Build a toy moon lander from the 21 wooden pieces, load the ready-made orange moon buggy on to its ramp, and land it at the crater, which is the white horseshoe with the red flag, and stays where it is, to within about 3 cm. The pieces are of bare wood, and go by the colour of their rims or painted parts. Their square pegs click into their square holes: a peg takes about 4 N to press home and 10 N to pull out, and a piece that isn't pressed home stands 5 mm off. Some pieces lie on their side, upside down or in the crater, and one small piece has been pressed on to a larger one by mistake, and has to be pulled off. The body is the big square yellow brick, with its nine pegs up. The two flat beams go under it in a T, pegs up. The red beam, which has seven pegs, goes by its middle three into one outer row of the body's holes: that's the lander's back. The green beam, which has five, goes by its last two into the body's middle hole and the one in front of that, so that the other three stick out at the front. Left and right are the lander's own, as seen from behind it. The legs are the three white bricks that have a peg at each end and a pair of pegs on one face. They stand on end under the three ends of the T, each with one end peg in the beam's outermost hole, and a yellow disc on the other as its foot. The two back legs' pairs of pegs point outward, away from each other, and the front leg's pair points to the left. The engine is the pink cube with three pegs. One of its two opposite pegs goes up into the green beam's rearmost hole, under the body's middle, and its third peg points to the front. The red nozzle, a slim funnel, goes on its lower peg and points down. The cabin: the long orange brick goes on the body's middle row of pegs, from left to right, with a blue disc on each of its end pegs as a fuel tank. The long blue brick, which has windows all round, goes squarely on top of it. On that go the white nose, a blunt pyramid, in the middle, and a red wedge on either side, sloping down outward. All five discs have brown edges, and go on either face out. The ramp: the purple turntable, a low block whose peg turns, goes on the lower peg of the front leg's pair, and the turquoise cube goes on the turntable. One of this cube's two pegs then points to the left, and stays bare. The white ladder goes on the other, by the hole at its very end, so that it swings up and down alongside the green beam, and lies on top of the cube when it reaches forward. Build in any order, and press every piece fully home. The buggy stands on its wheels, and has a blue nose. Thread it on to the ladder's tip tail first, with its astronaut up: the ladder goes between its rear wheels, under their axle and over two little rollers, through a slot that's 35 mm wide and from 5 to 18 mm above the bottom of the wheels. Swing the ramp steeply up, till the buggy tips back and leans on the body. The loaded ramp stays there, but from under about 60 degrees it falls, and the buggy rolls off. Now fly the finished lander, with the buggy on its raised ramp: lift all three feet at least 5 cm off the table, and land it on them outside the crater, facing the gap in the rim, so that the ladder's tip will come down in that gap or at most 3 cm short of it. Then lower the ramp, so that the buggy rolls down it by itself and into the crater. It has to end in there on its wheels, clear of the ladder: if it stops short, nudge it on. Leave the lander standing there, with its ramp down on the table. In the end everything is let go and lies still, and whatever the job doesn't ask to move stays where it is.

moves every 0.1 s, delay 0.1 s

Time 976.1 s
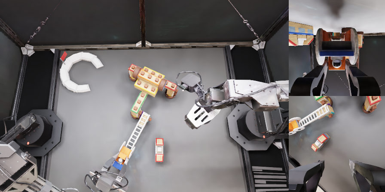C571 R539677288470595494428473436047 L477705259543527586411499545030

R525502497507480502500
R525504497507480502500
R524504497507480502500
R524506497508480502500
